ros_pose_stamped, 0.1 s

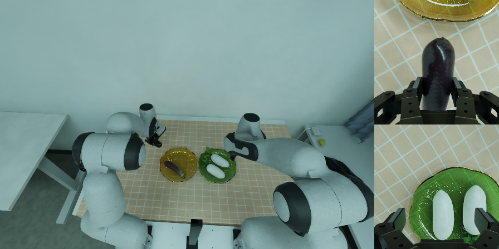R 426 -243 188, 0 0 -100, -84 55 0, 84. L 545 266 109, -1 0 -100, -87 50 0, 35. Camera -119 30 1128, 63 2 -78, 4 -100 1
right_pose: {position: {x: 0.4255, y: -0.2431, z: 0.1878}, orientation: {x: 0.476, y: -0.879, z: -0.001, w: 0.002}}
right_gripper: {position: 0.0845}
left_pose: {position: {x: 0.5451, y: 0.2656, z: 0.1088}, orientation: {x: 0.502, y: -0.865, z: -0.001, w: 0.003}}
left_gripper: {position: 0.0347}

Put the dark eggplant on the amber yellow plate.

right_pose: {position: {x: 0.4225, y: -0.2423, z: 0.1908}, orientation: {x: 0.478, y: -0.878, z: 0.000, w: 0.001}}
right_gripper: {position: 0.0846}
left_pose: {position: {x: 0.5479, y: 0.2647, z: 0.1068}, orientation: {x: 0.501, y: -0.865, z: -0.001, w: 0.002}}
left_gripper: {position: 0.0003}
